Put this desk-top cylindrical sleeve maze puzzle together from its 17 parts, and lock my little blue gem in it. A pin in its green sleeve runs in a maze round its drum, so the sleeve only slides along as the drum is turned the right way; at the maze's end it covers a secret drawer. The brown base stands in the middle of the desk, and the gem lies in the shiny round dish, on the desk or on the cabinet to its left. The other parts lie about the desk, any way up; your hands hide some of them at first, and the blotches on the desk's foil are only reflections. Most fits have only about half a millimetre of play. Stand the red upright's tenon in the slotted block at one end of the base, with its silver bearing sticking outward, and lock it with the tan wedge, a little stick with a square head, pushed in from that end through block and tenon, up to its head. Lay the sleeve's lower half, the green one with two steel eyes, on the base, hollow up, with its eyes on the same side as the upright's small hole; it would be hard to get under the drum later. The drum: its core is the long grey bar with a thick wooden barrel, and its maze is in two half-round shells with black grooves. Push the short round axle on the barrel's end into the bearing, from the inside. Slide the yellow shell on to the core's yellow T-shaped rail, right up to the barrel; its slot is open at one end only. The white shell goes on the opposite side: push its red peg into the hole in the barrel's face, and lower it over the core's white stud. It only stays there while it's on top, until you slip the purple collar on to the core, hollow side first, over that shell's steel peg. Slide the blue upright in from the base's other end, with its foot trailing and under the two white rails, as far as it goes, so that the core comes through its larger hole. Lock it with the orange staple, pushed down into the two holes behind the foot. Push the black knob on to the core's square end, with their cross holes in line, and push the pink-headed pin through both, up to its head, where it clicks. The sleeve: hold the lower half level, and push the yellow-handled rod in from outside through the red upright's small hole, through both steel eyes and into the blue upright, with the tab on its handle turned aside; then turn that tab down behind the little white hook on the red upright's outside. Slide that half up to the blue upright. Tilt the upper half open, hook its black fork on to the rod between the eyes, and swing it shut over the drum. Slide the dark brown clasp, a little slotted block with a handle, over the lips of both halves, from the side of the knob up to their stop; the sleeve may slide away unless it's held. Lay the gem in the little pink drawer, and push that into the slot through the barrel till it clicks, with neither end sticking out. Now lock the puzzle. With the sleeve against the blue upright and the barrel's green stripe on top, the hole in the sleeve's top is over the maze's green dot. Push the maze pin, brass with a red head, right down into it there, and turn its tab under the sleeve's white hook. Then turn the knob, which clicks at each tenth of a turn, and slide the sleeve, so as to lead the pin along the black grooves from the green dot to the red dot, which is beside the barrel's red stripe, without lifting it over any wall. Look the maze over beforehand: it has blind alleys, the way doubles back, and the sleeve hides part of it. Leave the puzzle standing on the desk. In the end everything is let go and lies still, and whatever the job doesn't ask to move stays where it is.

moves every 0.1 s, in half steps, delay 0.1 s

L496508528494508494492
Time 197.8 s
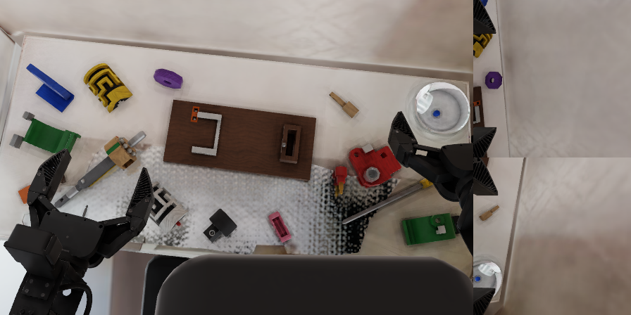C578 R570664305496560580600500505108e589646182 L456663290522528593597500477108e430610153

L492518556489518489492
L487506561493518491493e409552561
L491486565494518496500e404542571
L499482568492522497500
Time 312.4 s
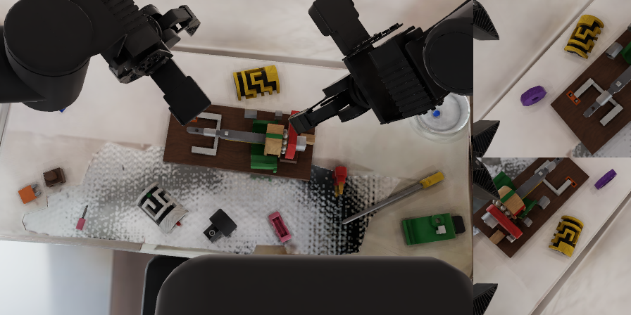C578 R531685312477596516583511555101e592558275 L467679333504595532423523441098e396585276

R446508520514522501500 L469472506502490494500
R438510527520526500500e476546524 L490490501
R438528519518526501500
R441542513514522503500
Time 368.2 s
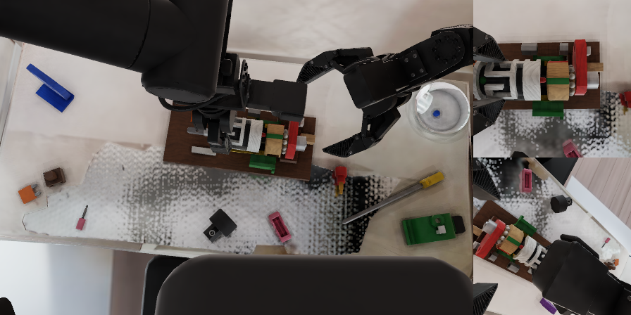C578 R523677303440579487462486591100e599560272 L494697303509600498486499401048e432576295

L498510498
L496506498
L502504498
L508504497
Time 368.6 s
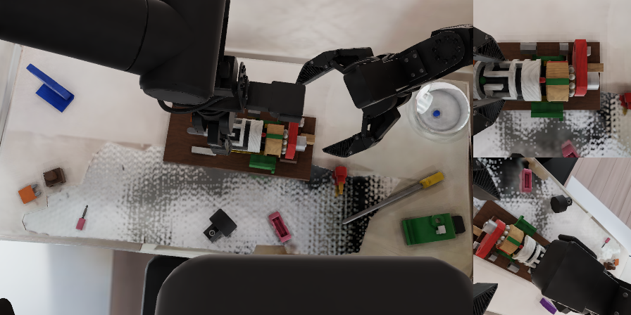C578 R523677303440579487462486591100e599560272 L494698303510599498487500401048e432577295

L510502497
L508502497
L508502497
L508502497
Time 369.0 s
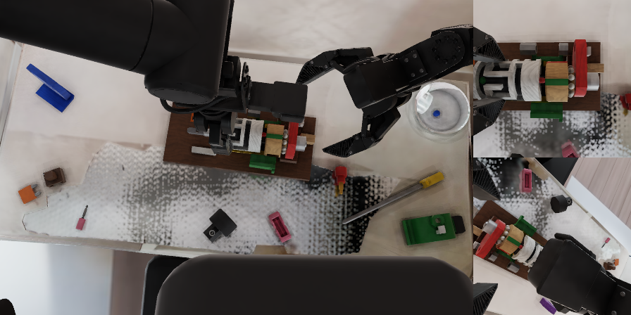C578 R523677303440579487462486591100e599560272 L494699303509600499487500401048e433577295

L508502497
L508502497
L508502497
L508502497
L508502497
L502502496502500502490
L498502498503500508490
L498502498502500506490
hold
L504502496
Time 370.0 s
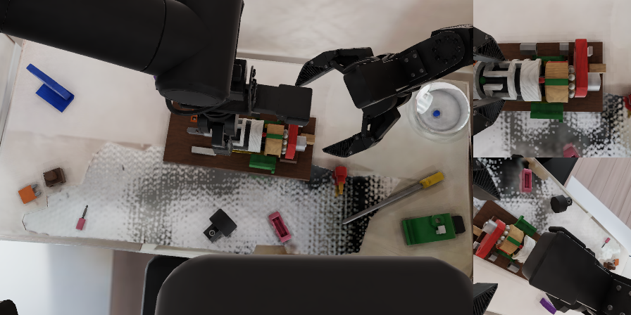C578 R523677303440579487462486591100e599560272 L494698303506600500487501401048e436577296

L508502497
L512502497
L516502495
L516502495
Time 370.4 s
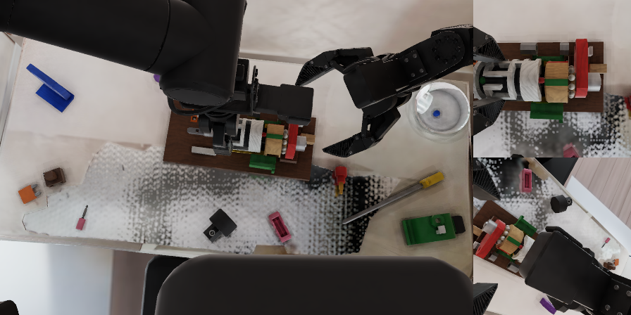C578 R523677303440579487462486591100e599560272 L494699303504600500488501401048e437577296

L514500497
L512500495
L512500495
L512500497
L512500497
L512500495e496510500
L512500495e496510500
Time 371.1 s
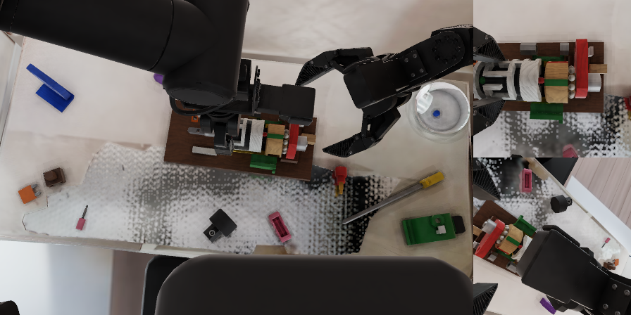C578 R523677303440579487462486591100e599560272 L494699303504600500488501401048e437577296

L512502495
L512502495
L512500495
L512502497502500504490
L514502497501500510490
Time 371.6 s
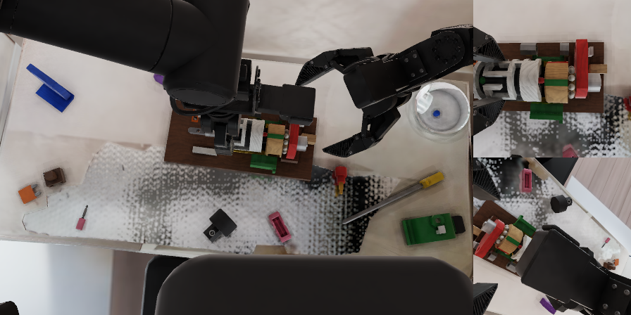C578 R523677303440579487462486591100e599560272 L494699303503600500488501401048e437578296

L514502497501502508490
L514502497
L512502495
L512502495
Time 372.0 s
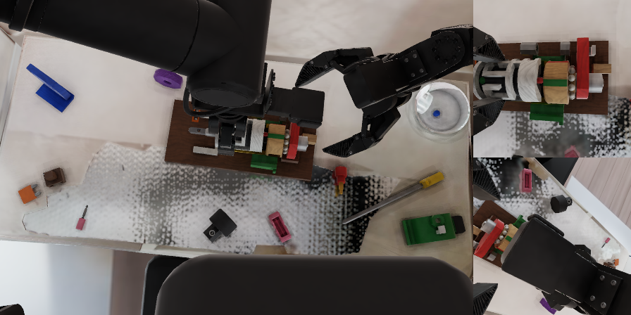C578 R523677303440579487462486591100e599560272 L495699303498600501488501401048e442578297

L512502495
L512502497
L512502497
L512502495
L508498497
L504496498
L500494498
L498492500500498498490
L498494500e490508499
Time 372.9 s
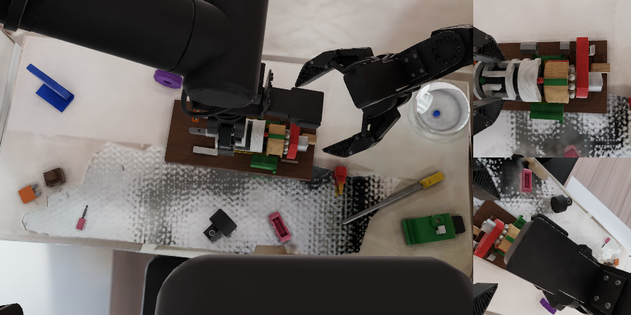C578 R523677303440579487462486591100e599560272 L495698303499600501488501401048e441578296

L500496502e492508499
hold
hold
hold
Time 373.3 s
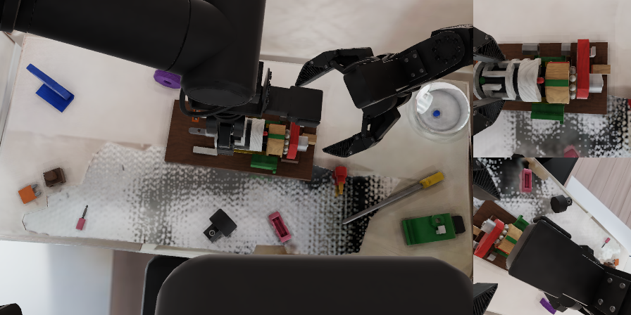C578 R523677303440579487462486591100e599560272 L494697303499600502489502401048e441579296

L496494498503502512490
L490490495504502524490
L502492496503502516490
L504496504
hold
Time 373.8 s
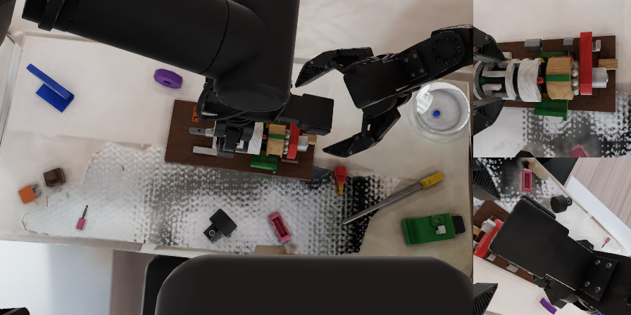C578 R523677303440579487462486591100e599560272 L493696302488599503487502401048e448578297

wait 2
L500502502
L500504502500498498490
L500506502
L500508500
